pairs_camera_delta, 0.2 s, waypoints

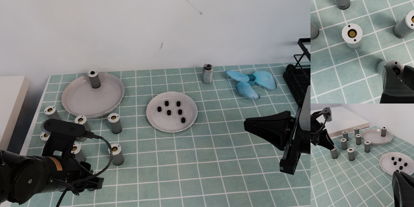R 172 38 459, -80 -12 59, 51 -65 56, 0. L -153 148 551, 18 25 95, 96 18 -23, 16. Camera 566, -5 -67 -74

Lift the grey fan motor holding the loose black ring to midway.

R: position x=+0 y=+0 z=+0 rotation rx=+0.0 ry=+0.0 rz=+0.0 | L: position x=+0 y=-6 z=-4 rotation rx=+0.7 ry=+0.3 rz=+0.1 grip=-1
